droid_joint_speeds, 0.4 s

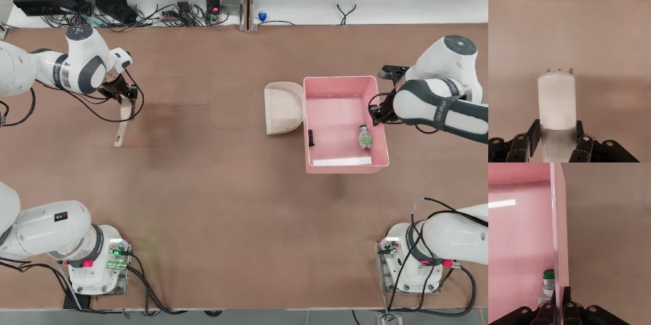R joints 10 -26 5 -156 9 133 11, 363 -409 206, 0 9 -100, -2 -100 -9, 4. L joints 15 11 -23 -134 12 147 -15, 521 474 104, 3 3 -100, 1 -100 -3, 39. Camera -94 21 1044, 36 1 -93, 0 -100 -1

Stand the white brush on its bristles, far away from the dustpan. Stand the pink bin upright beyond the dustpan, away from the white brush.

[-0.19, 0.42, -0.28, 0.42, -0.08, -0.04, -0.41, 1.00, 0.14, 0.30, 0.15, 0.45, 0.05, -0.14, 0.31, 1.00]
